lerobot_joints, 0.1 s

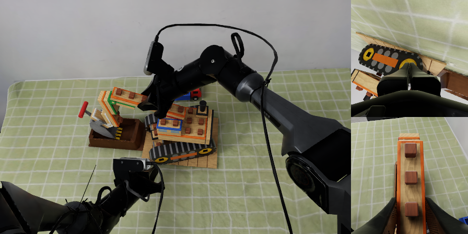R joints 31 123 -108 49 53 -68, 393 106 197, 8 77 -64, 99 -11 -1, 31. L joints -43 99 -15 -14 -46 -27, 264 95 48, 70 -44 -57, 23 89 -40, 0. Camera 13 -3 711, 54 5 -84, 1 -100 -5
{"right_j1.pos": 31.5, "right_j2.pos": 122.8, "right_j3.pos": -108.4, "right_j4.pos": 48.7, "right_j5.pos": 52.8, "right_j6.pos": -67.6, "right_grip.pos": 31, "left_j1.pos": -42.7, "left_j2.pos": 98.8, "left_j3.pos": -15.1, "left_j4.pos": -14.2, "left_j5.pos": -46.3, "left_j6.pos": -27.3, "left_grip.pos": 0}

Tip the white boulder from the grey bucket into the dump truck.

{"right_j1.pos": 31.5, "right_j2.pos": 122.8, "right_j3.pos": -108.4, "right_j4.pos": 48.7, "right_j5.pos": 52.8, "right_j6.pos": -67.6, "right_grip.pos": 27, "left_j1.pos": -43.1, "left_j2.pos": 101.0, "left_j3.pos": -17.1, "left_j4.pos": -13.6, "left_j5.pos": -45.9, "left_j6.pos": -28.1, "left_grip.pos": 0}
